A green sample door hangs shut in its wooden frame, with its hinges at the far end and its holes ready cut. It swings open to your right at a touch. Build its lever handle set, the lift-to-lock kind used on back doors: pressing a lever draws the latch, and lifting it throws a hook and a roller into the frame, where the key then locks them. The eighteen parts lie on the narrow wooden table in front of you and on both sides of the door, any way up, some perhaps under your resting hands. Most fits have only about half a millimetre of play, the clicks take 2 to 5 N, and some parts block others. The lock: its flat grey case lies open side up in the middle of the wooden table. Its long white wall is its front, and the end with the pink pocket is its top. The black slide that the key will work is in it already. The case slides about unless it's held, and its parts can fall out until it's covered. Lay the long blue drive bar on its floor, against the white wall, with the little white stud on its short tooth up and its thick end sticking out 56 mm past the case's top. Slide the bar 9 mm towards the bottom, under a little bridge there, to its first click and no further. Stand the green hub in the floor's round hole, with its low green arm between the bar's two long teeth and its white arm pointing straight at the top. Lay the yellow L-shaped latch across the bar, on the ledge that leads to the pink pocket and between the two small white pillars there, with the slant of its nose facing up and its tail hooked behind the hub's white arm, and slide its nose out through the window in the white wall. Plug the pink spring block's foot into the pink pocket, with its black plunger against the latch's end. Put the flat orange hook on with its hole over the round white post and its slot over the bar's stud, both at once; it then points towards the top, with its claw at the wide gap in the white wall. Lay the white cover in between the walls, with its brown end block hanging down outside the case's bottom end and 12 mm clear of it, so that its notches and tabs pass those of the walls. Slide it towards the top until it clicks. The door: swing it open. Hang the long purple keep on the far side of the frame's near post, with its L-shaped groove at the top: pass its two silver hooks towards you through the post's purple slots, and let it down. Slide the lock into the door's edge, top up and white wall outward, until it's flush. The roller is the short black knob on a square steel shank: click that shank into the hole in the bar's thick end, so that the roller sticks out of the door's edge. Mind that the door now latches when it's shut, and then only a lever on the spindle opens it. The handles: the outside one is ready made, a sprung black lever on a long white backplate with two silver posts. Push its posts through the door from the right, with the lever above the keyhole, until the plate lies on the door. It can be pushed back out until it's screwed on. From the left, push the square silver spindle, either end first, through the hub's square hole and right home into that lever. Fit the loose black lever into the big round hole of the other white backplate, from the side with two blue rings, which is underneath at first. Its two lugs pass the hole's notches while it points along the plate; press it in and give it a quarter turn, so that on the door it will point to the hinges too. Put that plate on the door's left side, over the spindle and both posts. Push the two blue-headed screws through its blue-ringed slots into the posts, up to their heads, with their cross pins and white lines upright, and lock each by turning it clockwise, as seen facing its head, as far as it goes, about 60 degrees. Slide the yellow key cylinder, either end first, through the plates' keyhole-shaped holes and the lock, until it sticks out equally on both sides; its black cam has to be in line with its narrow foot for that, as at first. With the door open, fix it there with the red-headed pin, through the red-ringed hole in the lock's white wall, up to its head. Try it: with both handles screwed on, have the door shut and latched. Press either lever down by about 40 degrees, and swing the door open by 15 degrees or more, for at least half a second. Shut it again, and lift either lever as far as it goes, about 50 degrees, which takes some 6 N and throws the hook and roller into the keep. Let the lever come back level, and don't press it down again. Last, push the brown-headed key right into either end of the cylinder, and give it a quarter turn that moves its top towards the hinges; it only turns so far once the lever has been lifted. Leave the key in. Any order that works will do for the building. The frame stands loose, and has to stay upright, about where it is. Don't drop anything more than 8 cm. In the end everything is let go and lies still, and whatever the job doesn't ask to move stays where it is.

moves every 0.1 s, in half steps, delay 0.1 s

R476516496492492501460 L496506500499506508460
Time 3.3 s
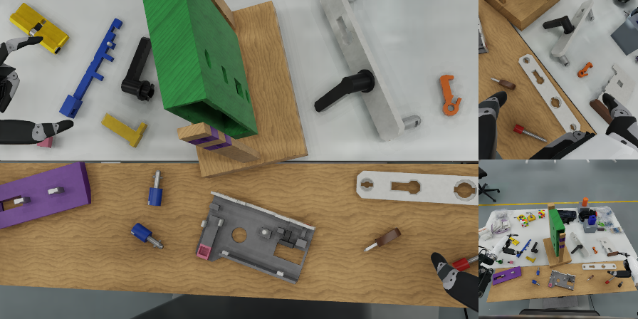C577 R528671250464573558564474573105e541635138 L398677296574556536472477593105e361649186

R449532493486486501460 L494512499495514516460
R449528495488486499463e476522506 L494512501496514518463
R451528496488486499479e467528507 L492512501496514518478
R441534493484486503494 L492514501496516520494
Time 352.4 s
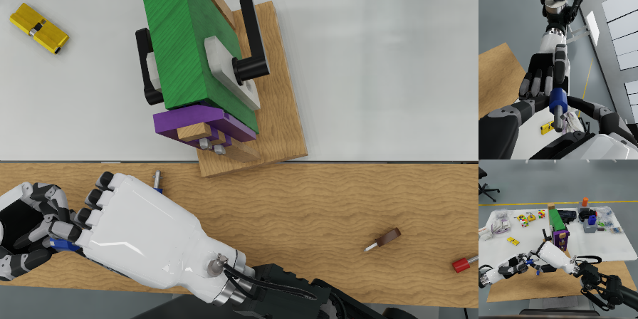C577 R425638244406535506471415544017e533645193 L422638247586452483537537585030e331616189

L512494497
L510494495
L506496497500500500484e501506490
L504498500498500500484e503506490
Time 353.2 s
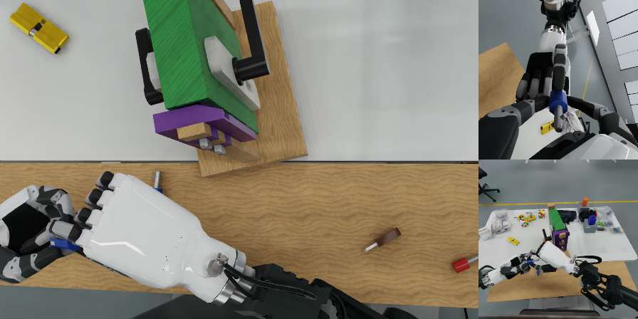C577 R425638244406535506471415544017e533645193 L424637246587453485536537586018e332617187

L500500500500500500488
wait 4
R500500500500500500524
R500500500500500500524
R500500500500500500513
R500500500500500500505
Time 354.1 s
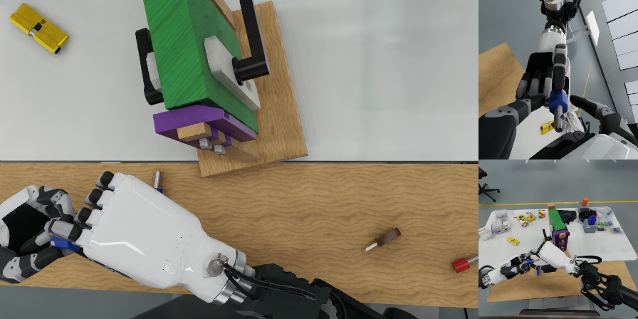C577 R425638244406535506471415544028e533645193 L424637246587452484536537586018e332617187

hold
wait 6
R504498500
R506498499
R512496499
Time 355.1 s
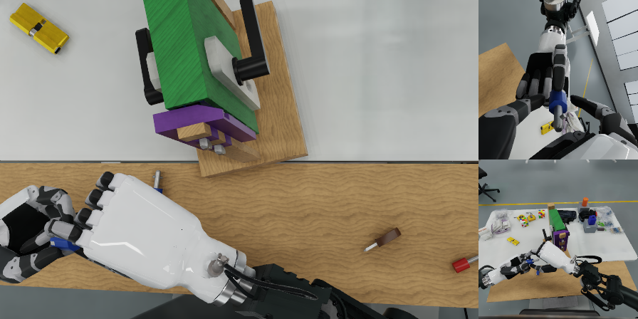C577 R425638244406534505471415544028e534644193 L424637246587452484536537586018e332617187

R518494500
R542486500
R562480498
R546490500
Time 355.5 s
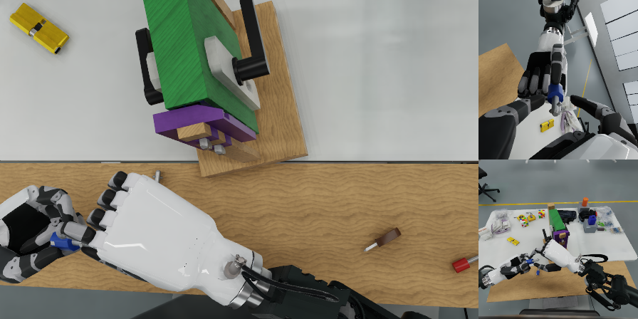C577 R433634244406533505472415544028e539642191 L424637246587452484536537586018e332617188

R549494504494502499468 L502500526493496507490
R563486508488502501468 L507502552485492513490
R569490510488502497494 L509500557487494515490
R570492514486500497500 L509498557487494513490
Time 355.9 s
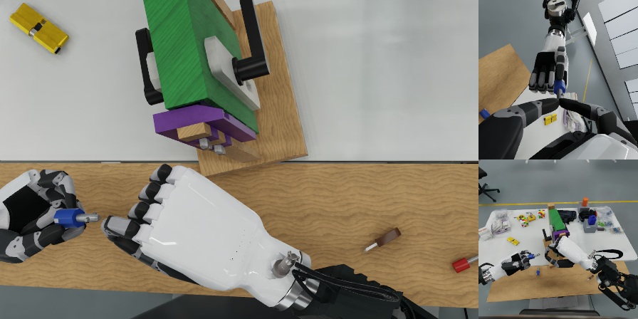C577 R444631246406533504473418550000e548637188 L425639255591458493529547583018e331616191

R570492518484500499500 L510498561487492515490
R570494518484502497500 L509498559487492515490
R543498510492502497500 L505494534495496509490
R540502518488500497500 L507496537493496509490
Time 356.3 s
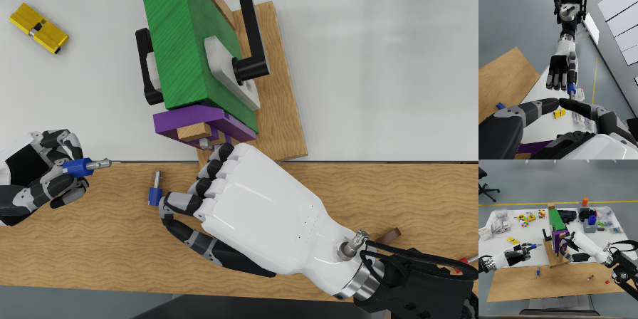C577 R456629249406533501474423558000e555630185 L426639265594466501519557580018e332615197

R553500529476500502500 L509502555485492513490
R558500537478502500500 L509496559487492513490
R554504539476502498500 L514496563487494515490
R554504545472502499500 L518498569485492515490
